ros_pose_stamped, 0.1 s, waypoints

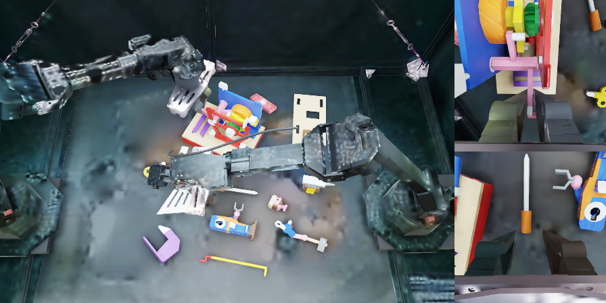R 56 7 45, 21 -23 -95, -96 14 -25, 35. L 238 35 111, -2 -8 -100, -88 47 -2, 6. Camera -313 -21 961, 45 -1 -89, -1 -100 1
right_pose: {position: {x: 0.0562, y: 0.0071, z: 0.0451}, orientation: {x: -0.635, y: 0.756, z: -0.158, w: 0.006}}
right_gripper: {position: 0.0354}
left_pose: {position: {x: 0.2381, y: 0.0352, z: 0.1109}, orientation: {x: 0.515, y: -0.856, z: 0.030, w: 0.032}}
left_gripper: {position: 0.0056}

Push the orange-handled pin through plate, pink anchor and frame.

right_pose: {position: {x: 0.0620, y: 0.0000, z: 0.0297}, orientation: {x: -0.635, y: 0.755, z: -0.163, w: 0.003}}
right_gripper: {position: 0.0356}
left_pose: {position: {x: 0.2381, y: 0.0357, z: 0.1109}, orientation: {x: 0.513, y: -0.858, z: 0.025, w: 0.032}}
left_gripper: {position: 0.0027}
